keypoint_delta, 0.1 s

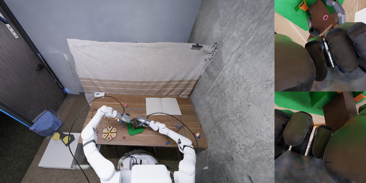R -17 1247 602, -70 69 -20, 30 3 -95, 56, tips -19 -133 239, -17 -197 239, 4 -138 136, 28 -137 128, 36 -151 114. L -86 1151 544, 1 100 0, 94 -1 34, 95, tips -67 117 222, -70 226 219, -24 140 124, -1 144 121, 16 150 113. Camera 1317, 1 74 67, 100 -1 0

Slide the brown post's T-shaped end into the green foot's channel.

R509503502498499508498498498m500500500 L500500500504500502495500498t500500500
